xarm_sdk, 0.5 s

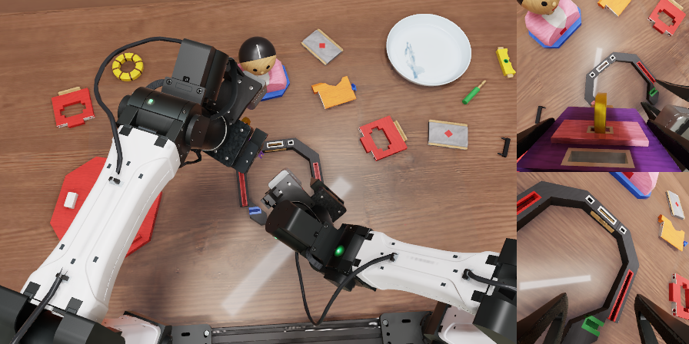R 259 -32 57, 74 6 -67, 48 -74 47, 59. L 318 82 200, 27 -35 -90, -62 -78 11, 80. Camera 30 52 850, 33 0 -94, -6 -100 -2
right.set_servo_cartesian([258.8, -31.9, 56.5, 144.6, -35.2, 55.4])
right.set_gripper_position(538)
left.set_servo_cartesian([318.0, 81.9, 199.9, 172.8, -25.4, -35.5])
left.set_gripper_position(730)

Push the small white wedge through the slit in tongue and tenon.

right.set_servo_cartesian([262.6, -32.0, 61.5, 144.1, -36.7, 54.0])
right.set_gripper_position(546)
left.set_servo_cartesian([354.8, 48.7, 158.5, 174.5, -18.9, -9.6])
left.set_gripper_position(366)
